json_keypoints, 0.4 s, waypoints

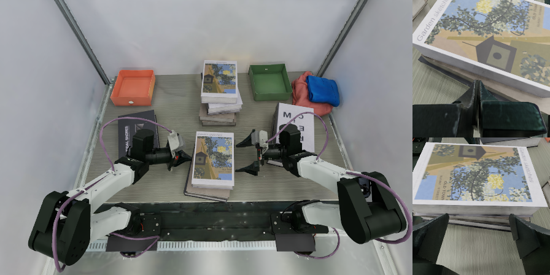R 225 -94 118, 8 97 -21, 100 -7 5, 93. L 228 100 109, 24 -90 -36, -96 -27 4, 0. Camera -112 24 853, 50 1 -87, -1 -100 -2
{"right": {"points": [215.5, -210.8, 143.7, 169.2, -89.8, 115.6, 281.3, -98.0, 121.3]}, "left": {"points": [199.6, 208.2, 152.2, 218.8, 97.5, 108.9, 238.1, 102.9, 108.1]}}

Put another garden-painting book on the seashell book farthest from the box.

{"right": {"points": [209.1, -211.8, 135.9, 162.9, -90.7, 107.8, 275.4, -100.2, 108.6]}, "left": {"points": [200.3, 206.7, 153.8, 221.7, 96.6, 109.9, 240.8, 102.4, 109.3]}}
